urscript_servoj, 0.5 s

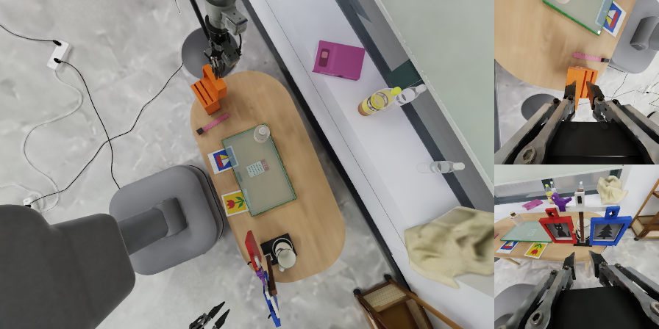R joints -147 45 40 116 33 25 9, 167 -343 213, 81 15 -57, 19 -98 0, 29. L joints -15 -36 69 -58 -20 17 78, 451 438 218, -23 -18 -96, -91 -32 28, 21. Camera 411 54 841, 2 6 -100, 93 -37 0
servoj([-2.5616, 0.7863, 0.6995, 2.0318, 0.5715, 0.4402, 0.1507]) # right
rq_move(171) # right
servoj([-0.2555, -0.6307, 1.2080, -1.0053, -0.3415, 0.3004, 1.3661]) # left
rq_move(196) # left

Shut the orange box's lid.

rq_move(167) # right
servoj([-0.3355, -0.6873, 1.3010, -0.9106, -0.2627, 0.1384, 1.4068]) # left
rq_move(198) # left
